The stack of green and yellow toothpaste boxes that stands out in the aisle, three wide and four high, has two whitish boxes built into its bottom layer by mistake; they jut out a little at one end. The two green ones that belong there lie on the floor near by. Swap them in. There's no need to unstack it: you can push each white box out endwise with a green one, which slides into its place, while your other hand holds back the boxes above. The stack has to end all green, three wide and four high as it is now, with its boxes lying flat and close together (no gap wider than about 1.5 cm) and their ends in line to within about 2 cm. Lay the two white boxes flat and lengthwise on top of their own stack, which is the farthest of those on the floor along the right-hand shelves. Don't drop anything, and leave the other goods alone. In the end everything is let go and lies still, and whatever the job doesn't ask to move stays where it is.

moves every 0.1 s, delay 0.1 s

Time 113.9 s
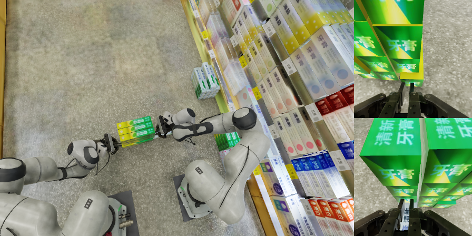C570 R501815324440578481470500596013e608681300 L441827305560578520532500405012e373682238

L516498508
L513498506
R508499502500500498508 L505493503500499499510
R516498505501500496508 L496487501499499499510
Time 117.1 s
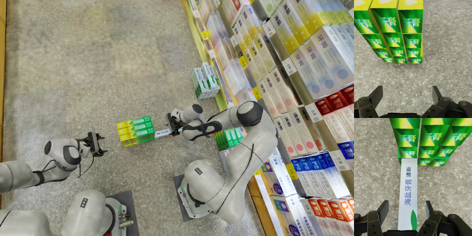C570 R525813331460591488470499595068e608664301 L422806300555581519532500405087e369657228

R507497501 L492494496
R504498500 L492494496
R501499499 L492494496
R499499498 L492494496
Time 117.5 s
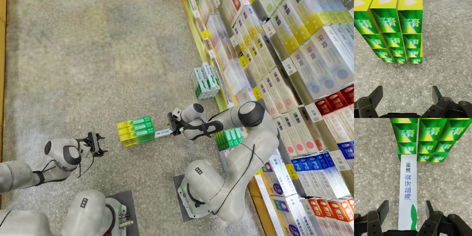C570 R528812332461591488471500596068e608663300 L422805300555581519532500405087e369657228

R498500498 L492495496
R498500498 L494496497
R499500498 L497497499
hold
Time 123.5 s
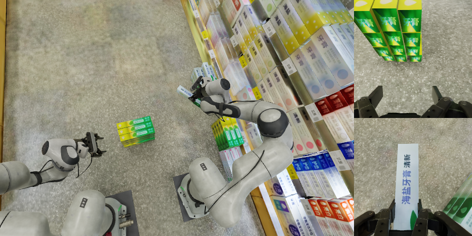C570 R564783390467592523557500582038e618654289 L420804299555581518532500405087e369655227

R517496549500519501490
R516497547501518501490
R516498549501519502490
R516499551502520502490
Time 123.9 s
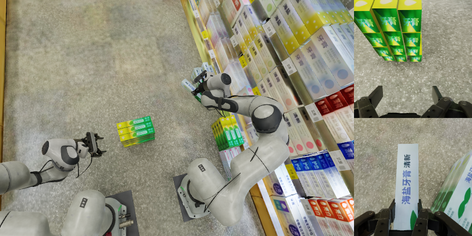C570 R570782401473592527571500570038e614655294 L420804299555581518532500405087e369655227

R514500549502519503490
R515500551502519503490
R515500553502520503490
R515500551503519502490
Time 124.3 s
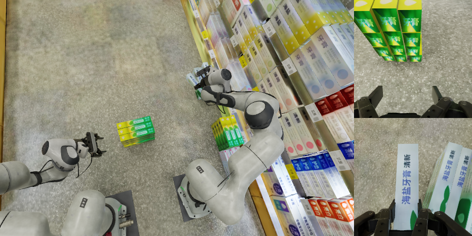C570 R576782412479593532583500556038e609657298 L420804299555581518532500405087e369655227

R514501549502517502490
R512500545502515502490e482524516
R510499540502514502490
R509499535502512502490
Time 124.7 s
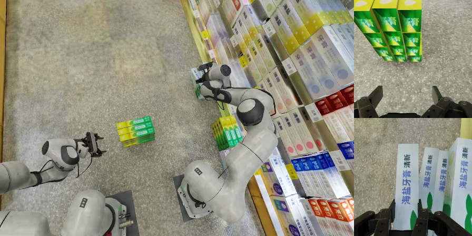C570 R581783423484592536591499542038e604661303 L420804299555581518532500405087e369655227

R508499530501510502490
R505499524501507501490
R504498521501506501490
R502497520501506502490
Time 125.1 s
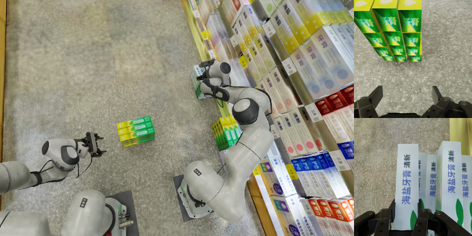C570 R583784429487592537594499534038e602665305 L420804299555581518532500405087e369655227

R502497520501506502490
R502496520501506502490
R502496520501505501490
R502496519501505501490
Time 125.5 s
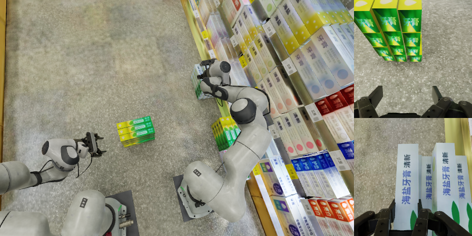C570 R585784431489592538595499530038e601667306 L420804299555582518532500405087e369655227

R500496516501504501490
R499496514501503501490
R498496512
R497496511
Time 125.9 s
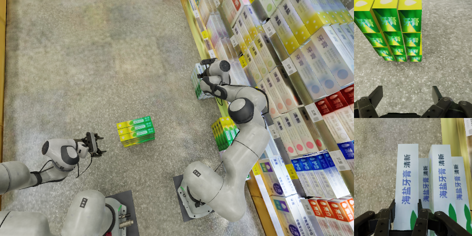C570 R586784433490592538596499527038e599668307 L420804299555582519532500405087e369655227

R497495510
R497495510
R497495510
R497495510
R497495510
R497495510
R498496509
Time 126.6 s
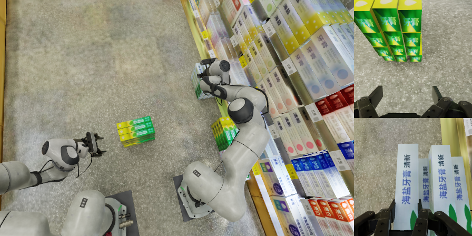C570 R586784434490592538596499527038e599668307 L420804299555582519532500405087e369655227

R499497507
R500499504
hold
hold
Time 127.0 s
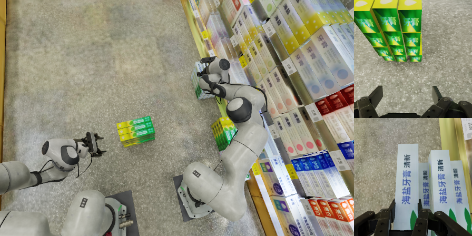C570 R585783436490592539597500525038e598668308 L420804299555582519532500405087e369655227

hold
hold
hold
hold
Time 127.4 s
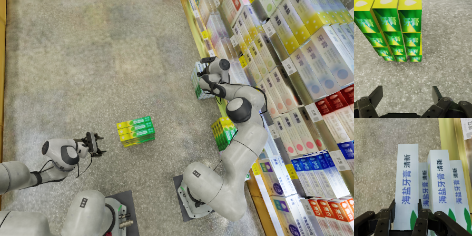C570 R585783436490592539597500525038e598669308 L420804299555582519532500405087e369655227

hold
hold
hold
R500507500
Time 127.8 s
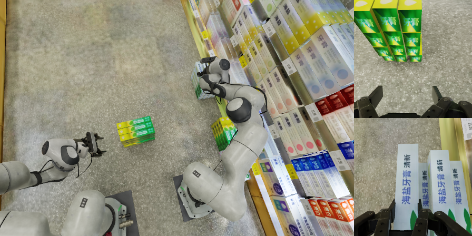C570 R585783436490592539597500526038e598669308 L420804299555582518532500405087e369655227

R501514500
R502520501
R502523502
R502522503
R501518504
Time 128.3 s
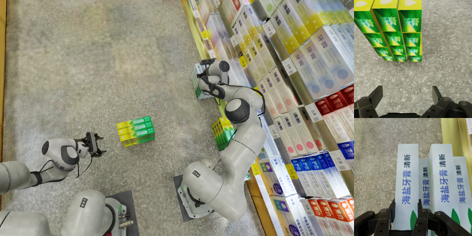C570 R586788435489592538596500526038e597672308 L420804299555582518532500405087e369655227

R500514502
R500514500
R499514498500500500516
R499513497500500500516
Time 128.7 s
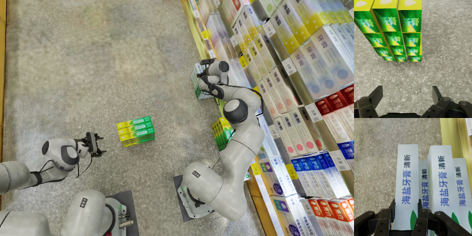C570 R586788437489591539597500526038e596674308 L420804299555582518532500405087e369655227

R499513497500500500516
R500512497500500500511
R500509499
R500505500
